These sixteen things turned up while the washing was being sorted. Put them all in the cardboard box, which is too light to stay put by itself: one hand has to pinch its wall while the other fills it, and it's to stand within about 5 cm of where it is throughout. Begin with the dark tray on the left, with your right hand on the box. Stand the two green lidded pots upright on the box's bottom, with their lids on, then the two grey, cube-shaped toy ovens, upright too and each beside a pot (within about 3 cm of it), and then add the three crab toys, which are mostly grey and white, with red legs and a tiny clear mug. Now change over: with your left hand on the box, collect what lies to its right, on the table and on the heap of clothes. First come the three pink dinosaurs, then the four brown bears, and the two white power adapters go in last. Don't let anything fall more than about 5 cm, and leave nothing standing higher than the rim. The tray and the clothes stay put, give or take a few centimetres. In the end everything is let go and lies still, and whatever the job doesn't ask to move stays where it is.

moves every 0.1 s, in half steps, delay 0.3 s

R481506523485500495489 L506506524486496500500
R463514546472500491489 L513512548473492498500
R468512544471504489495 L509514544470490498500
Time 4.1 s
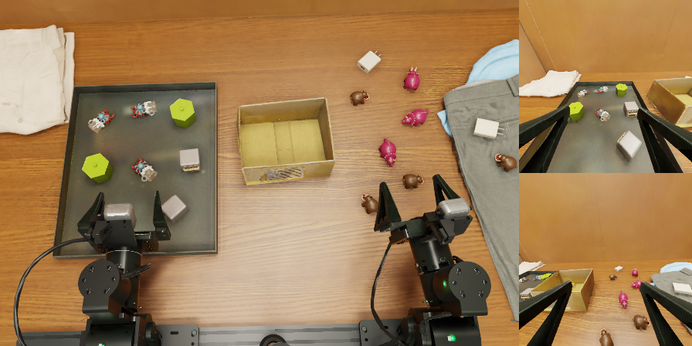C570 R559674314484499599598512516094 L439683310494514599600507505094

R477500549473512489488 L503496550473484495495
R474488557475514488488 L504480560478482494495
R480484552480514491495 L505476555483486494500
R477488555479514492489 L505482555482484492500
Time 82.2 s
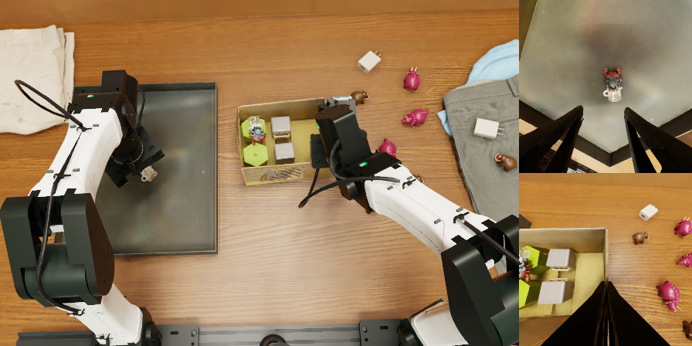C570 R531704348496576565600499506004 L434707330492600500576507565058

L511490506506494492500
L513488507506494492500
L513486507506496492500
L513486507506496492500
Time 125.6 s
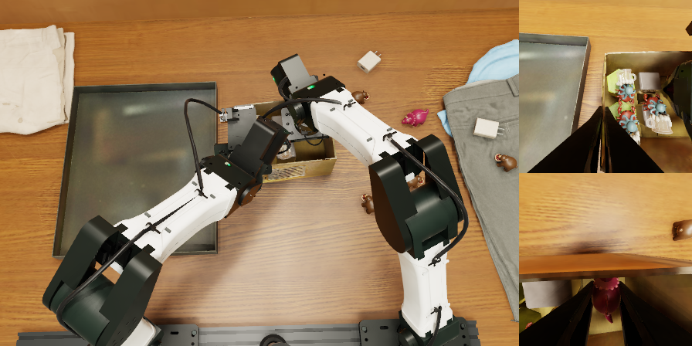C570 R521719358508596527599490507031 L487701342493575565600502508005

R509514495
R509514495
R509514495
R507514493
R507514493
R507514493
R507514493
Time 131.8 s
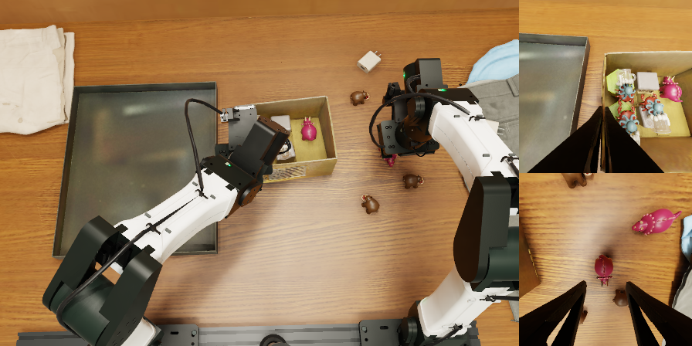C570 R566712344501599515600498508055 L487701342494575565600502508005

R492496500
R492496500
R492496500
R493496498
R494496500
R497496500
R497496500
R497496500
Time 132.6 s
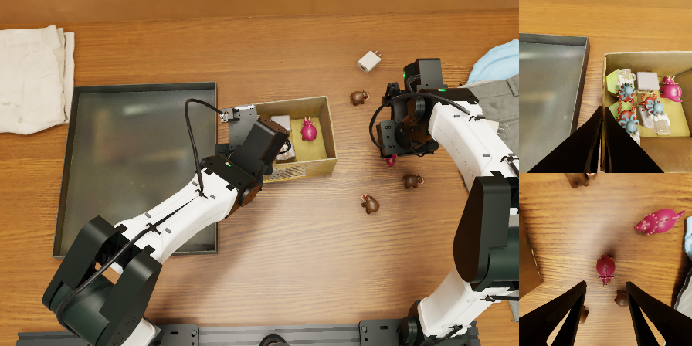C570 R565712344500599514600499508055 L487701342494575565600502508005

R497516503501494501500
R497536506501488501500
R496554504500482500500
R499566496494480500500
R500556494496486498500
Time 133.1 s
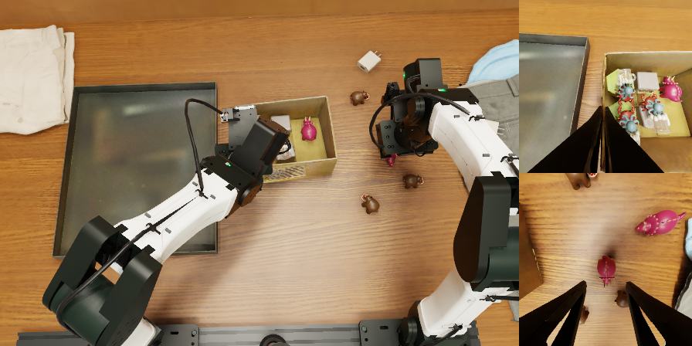C570 R565712344499599516600500510055 L487701342494575565600502508005

R500544497497492500500
R500534497
R501534499
R502532496499500501493
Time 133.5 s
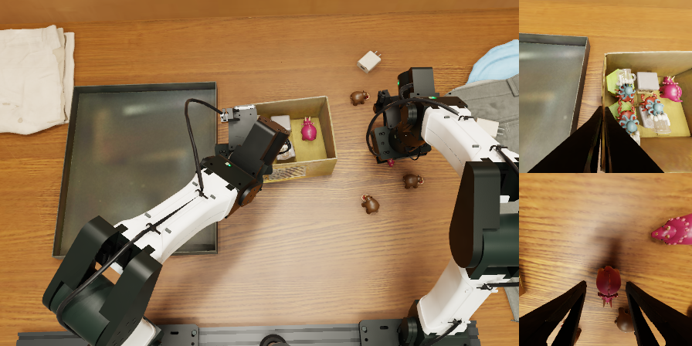C570 R564721345498599515598500517055 L487701342494575565600502508005

R502528493497500500493
R503524492497500500460
R505524487496500498460
R505526485493500498470
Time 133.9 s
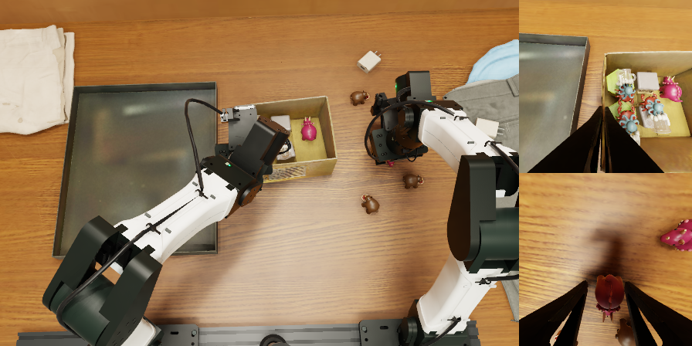C570 R564724346496599517598500519048 L487701342494575565600502508005

R506526483493500498469
R505524485493500498469
R505482479493502498490
R505438476493502498490
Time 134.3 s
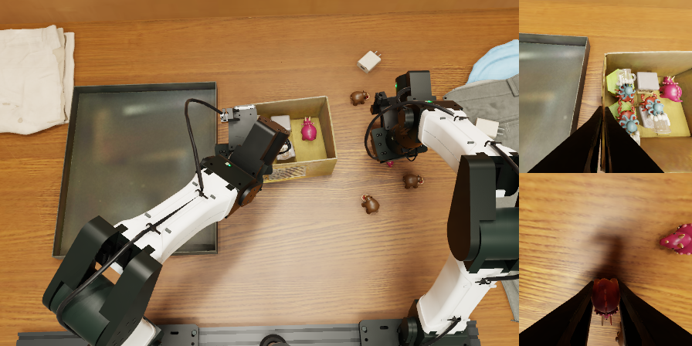C570 R564724347496598518598500519031 L487701342494575565600502508005

R492398483497504497490
R476360515511504495490
R452348534520506495490
R430360530517508495490
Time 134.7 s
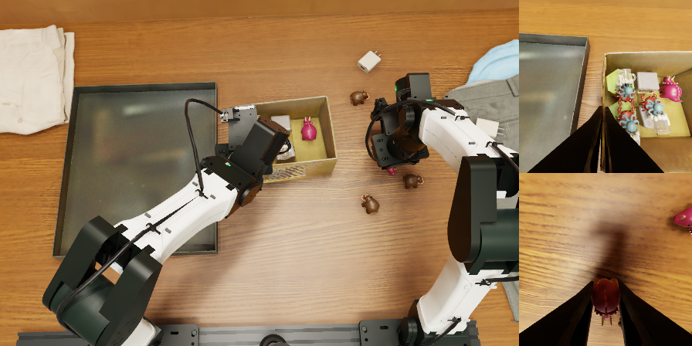C570 R564722340496600507598502519031 L487701342494575565600502508005

R424394522513510493490
R424418519513514493490
R430434516510514493490
R427452513509514495490
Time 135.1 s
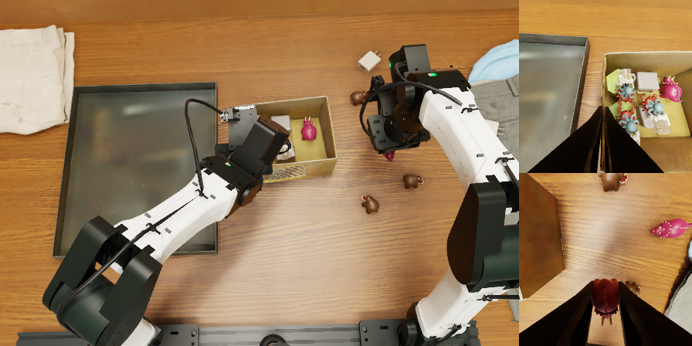C570 R554700342497600509598501519031 L487701342494575565600502508005

R423472515507514493490
R419490510504514493490
R418496509503516492490
R418494509504516493490
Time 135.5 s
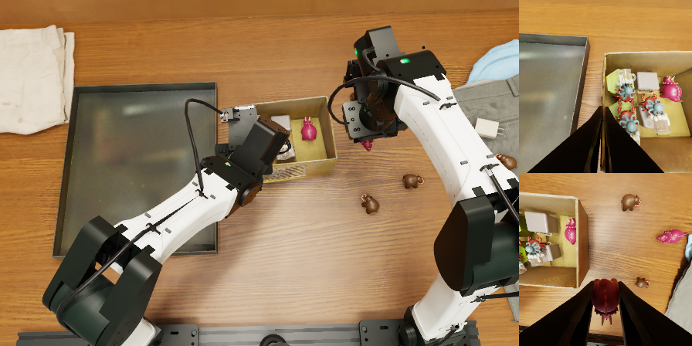C570 R541692344499599512599499516031 L487701342494575565600502508005

R419492513504516493490
R437520512504514493490
R456550511506514495490
R479546509506512495490
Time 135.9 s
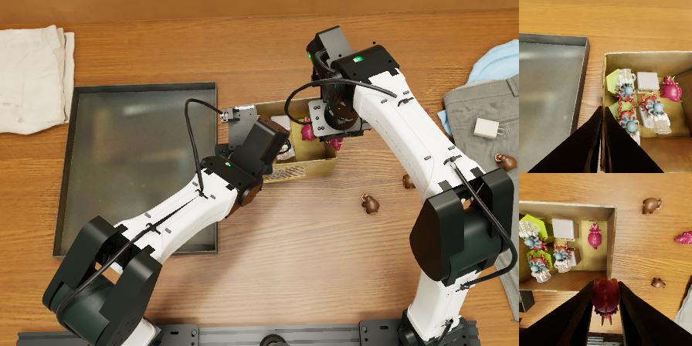C570 R529693344501599510599498513031 L487701342494575565600502508005

R499562496502508493490
R509572495502506493490
R513576490500504492490
R513552490499502493490
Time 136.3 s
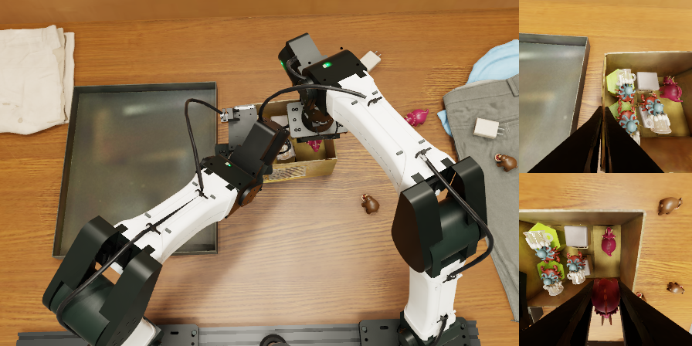C570 R521700346501599512600498508031 L487701342494575565600502508005

R510546493502502493490
R509542497503502494490
R510542496502502493490
R510538496500502494490
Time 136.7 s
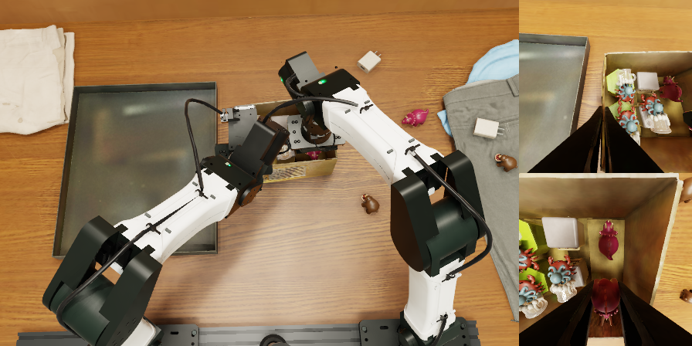C570 R522709344502599511600497508031 L487701342494575565600502508005

R510534496500502494490
R509530495500502494490
R507528496502502493490
R507526496502502493490
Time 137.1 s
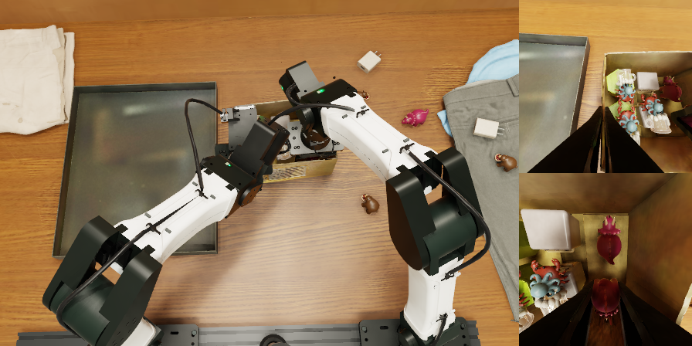C570 R522715344502599511600497508031 L487701342494575565600502508005

R509530495499502493490
R510530493499502493490
R507524493499502493490
R509518492499502493490
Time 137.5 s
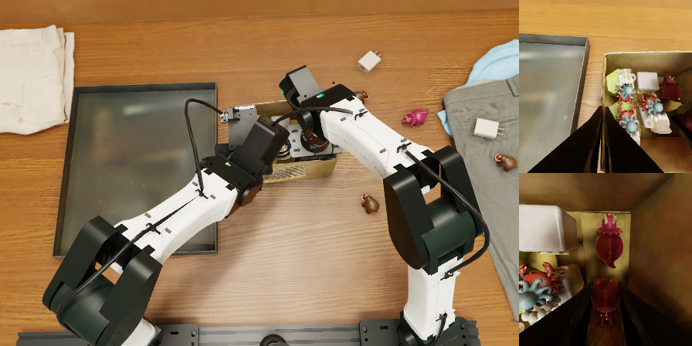C570 R523717344502599512600497508031 L487701342494575565600502508005

R509516492499502493490
R509516492499502493490
R509514492497502494490
R509514492497502494490
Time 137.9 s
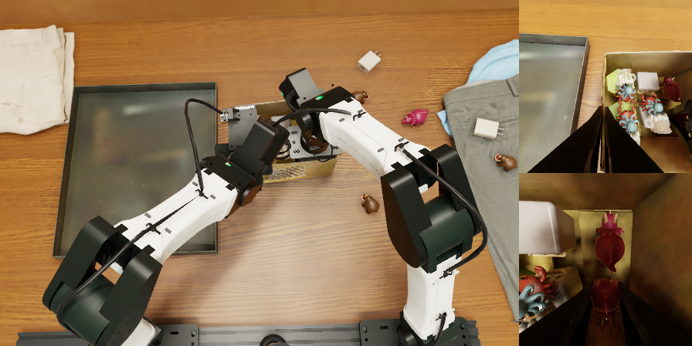C570 R523718344502599513600497508031 L487701342494575565600502508005

R507514490497502494490
R509514492497502494490
R509514492497502494490
R507514490497502494490
R509514492497502494490
R509514492497502494490
R507514493499502493490
R507514490497502494490
R509514492497502494490
R509514492497502494490
R509514492497502494490
R509514492497502494490
R506514492497502494490
R506514492497502494490
R506512492
R506512492
R506512492
R507510493
R507510493
R506508495
R504506496
R503504497499500496514
R500502500499500496509
R501502501499500496507
R506500503
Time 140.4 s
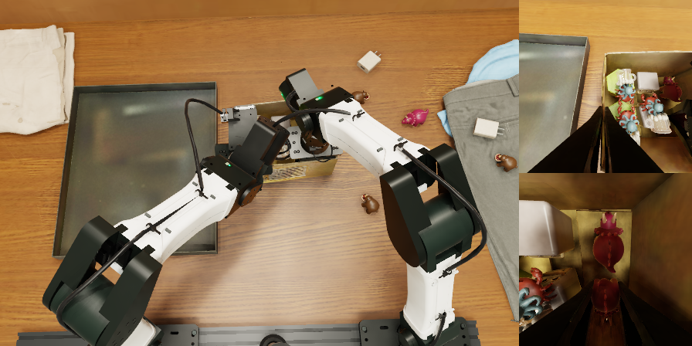C570 R523719344503599513600496507032 L487701342494575565600502508005

R503468500
R501438499
R500394508 L496500501
R494360522510500502500 L493500504
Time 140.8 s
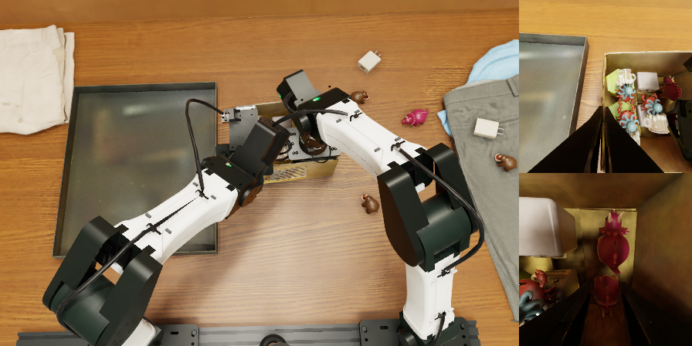C570 R523719343504599511600495508040 L488701342495576565600501507005

R497340538514504506500 L493498504
R503328552522508509500 L497500503
R531368553522524509500
R557416548521540508500
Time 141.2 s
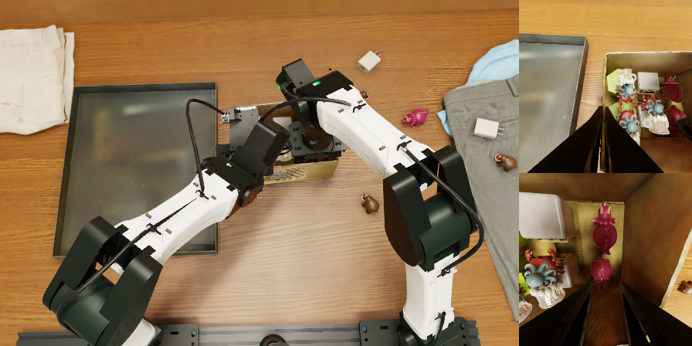C570 R524706341509600503599491507039 L488701342494575565600502507005

R577452538515550505500
R580460535514554503500
R580462532514556503500
R581464533517556503500
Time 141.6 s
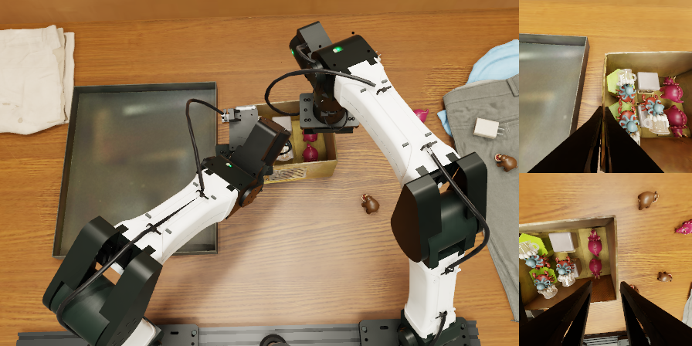C570 R531695348508600506599493491039 L488701342494575565600502507005

R584470534516556502500
R587478531516556502500
R560478526514540500500
R559486524513538499507
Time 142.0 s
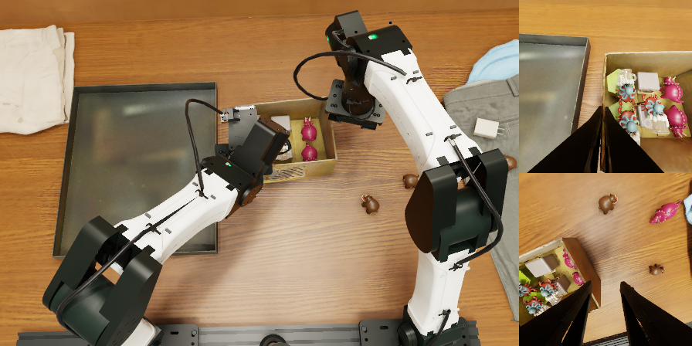C570 R543695352509599505594493467039 L487701342493575565600502508005

R563496526511540500507
R559498524510536499500
R567508525509538497500
R570516525507540499500
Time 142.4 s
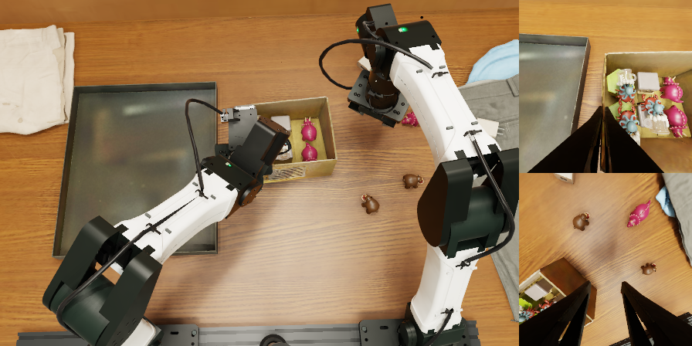C570 R555694355510599506583495444046 L487701342493575565600502508005

R563514523507536499500
R570518522506538497508
R573518525506540497508
R564514525507536496500
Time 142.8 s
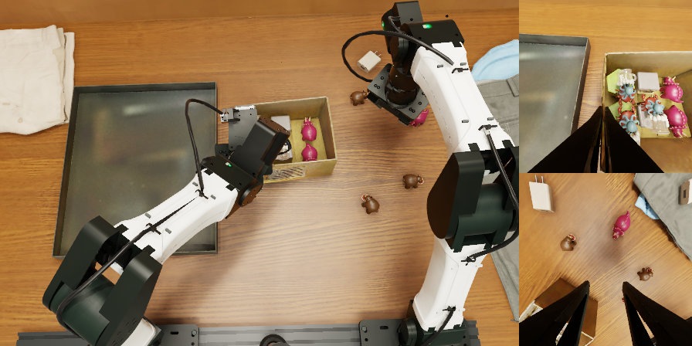C570 R564697358511599506572496431046 L487701342493575565600502508005

R563512529510536496500
R557506534513536496500
R554506534510534496500
R543500528510526496500
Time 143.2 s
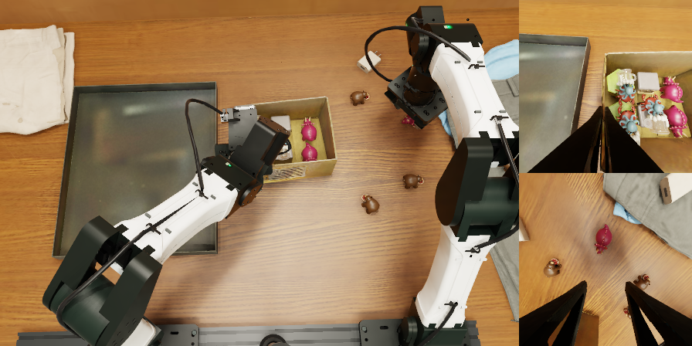C570 R575703360512599502558494419054 L487701342493575565600502508005

R530500526510524496505
R521500525511522495505
R519504526511520495500
R521504522510518496500
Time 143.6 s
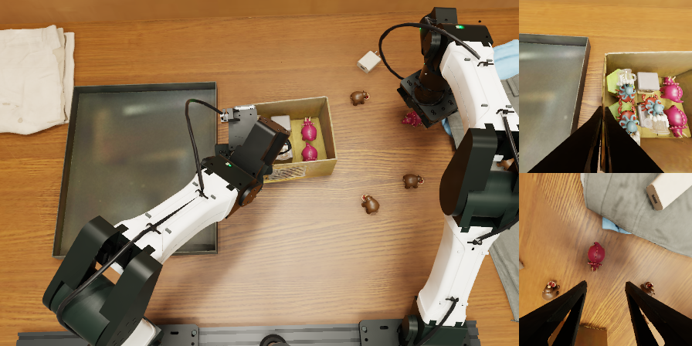C570 R581707362513599500545494411055 L487701342493575565600502508005

R521504519507516496500
R521504516507516496500
R519506518507516496500
R519502518507516496500
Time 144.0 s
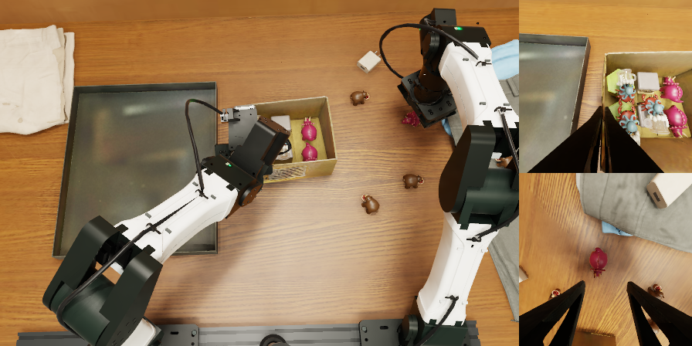C570 R582710364513599501538496408058 L487701342493575565600502508005

R517498515507512496500
R517494515507508496500
R515488516509506495500
R515488513507504496500
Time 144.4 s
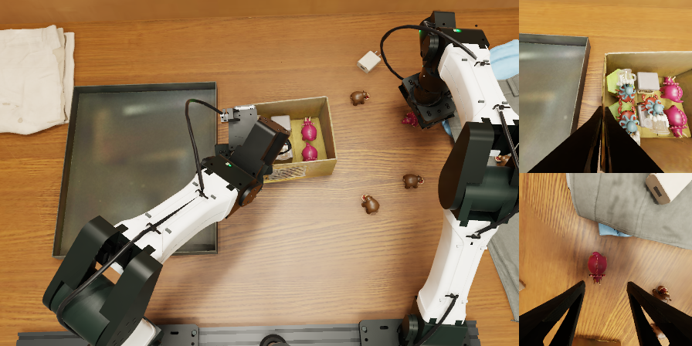C570 R583713364513599500532496405058 L487701342493575565600502508005

R515488513506504495500
R514488512506504495500
R514488512506504495500
R514488512507504496500
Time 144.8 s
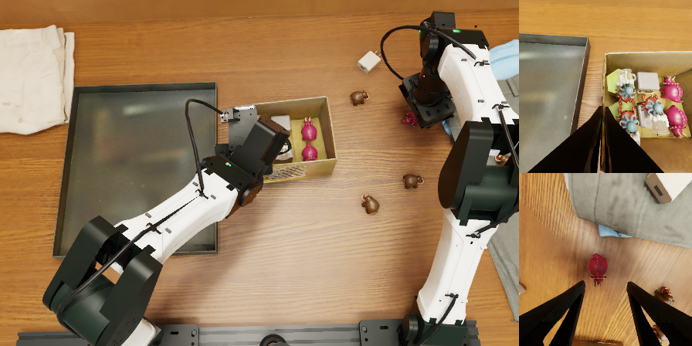C570 R584713364514599501531496405058 L487701342493575565600502508005

R512488513506504497500
R511488512506502497500
R512488510506502497500
R511488512506502497500
R512488510506502497500
R512488510506502497500
R512488510506502497500
R511488512506502497500
R512488510506502497500
R511488512506502497500
R508488512506502497500
R508488512506502497500
R508488512506502497500
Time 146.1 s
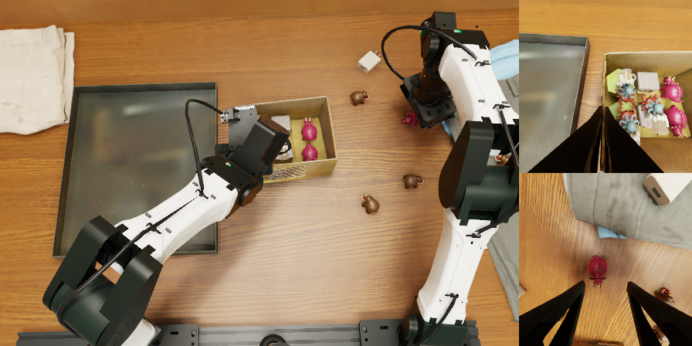C570 R584713364514599501530496405058 L487701342493575565600502508005

R508488512506502497500
R508488512506502497500
R508488512506502497500
R507488510
R504492507
R501494504
R500496503
R500496503
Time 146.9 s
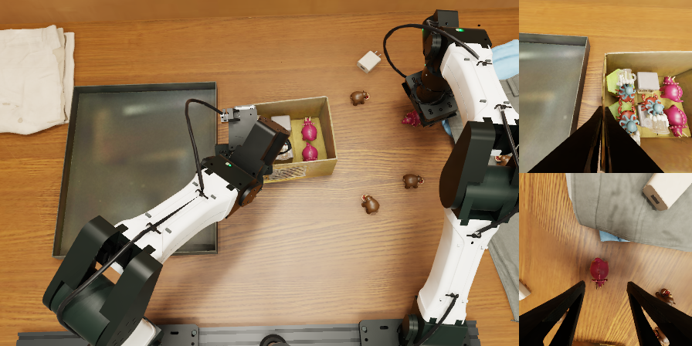C570 R585712366515599502529498404058 L487701342493575565600502508005

R503516506501496499500
R505536509501494499500
R507554502497490500500
R506572489490488501500
R503568486487490501500
R499558484490492501500
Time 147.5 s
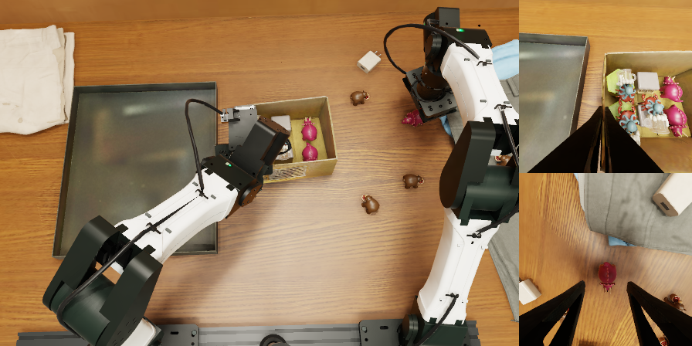C570 R586714370516598508529503404058 L487701342494575565600502508005

R496548487493492501500
R496544487493494501500
R496542484490494501490
R495542483490496501490
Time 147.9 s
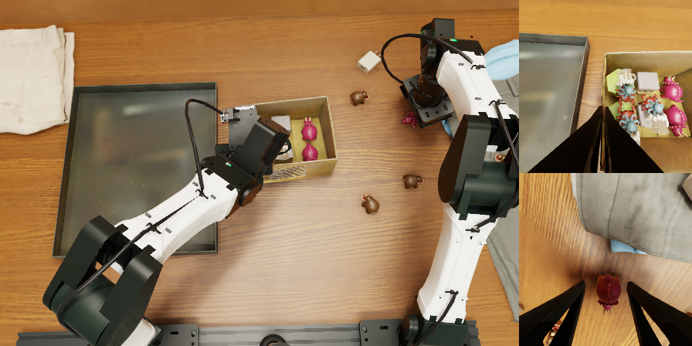C570 R587721370516598507531502405058 L487701342494575565600502508005

R495532483492496500460
R495530483491496503460
R492530480490494504469
R492530480491494503469
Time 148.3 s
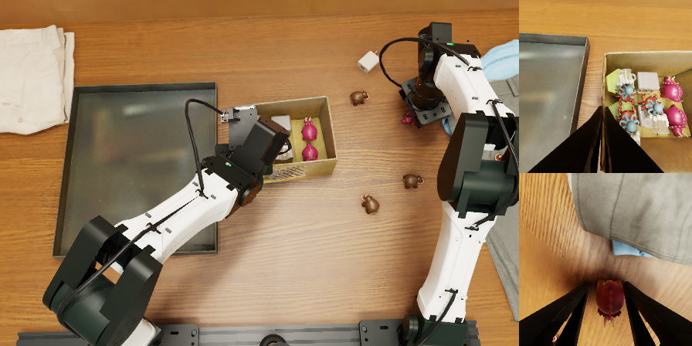C570 R587724370517598507532502405040 L488701342494575565600502508005

R491530481491496503469
R491484476490490504490
R488438470489484502490
R465408472490470501490
